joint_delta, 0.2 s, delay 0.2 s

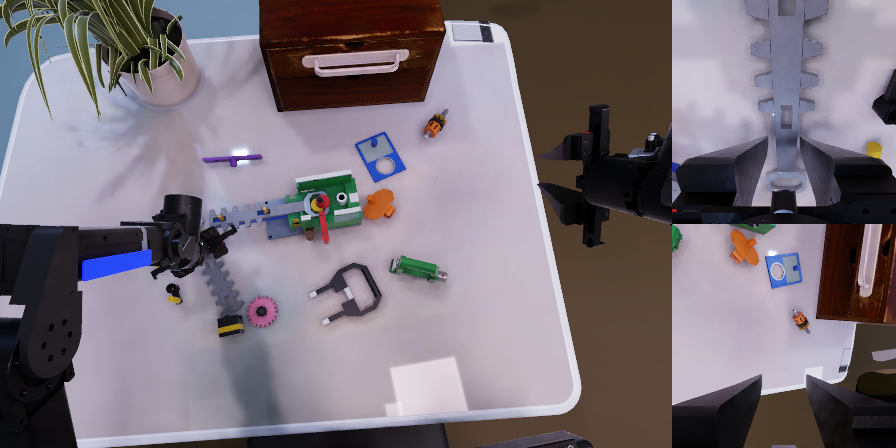R joints -24 85 60 -27 -23 70, 382 -354 292, 58 15 -80, 81 2 58, 39. L joints -11 139 74 -5 -6 -31, 423 219 19, 24 9 -97, -35 93 0, 32. Camera 206 -40 759, 30 -3 -95, -16 -99 -2

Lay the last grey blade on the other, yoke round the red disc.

R500500500500500500499 L504511506503501505499
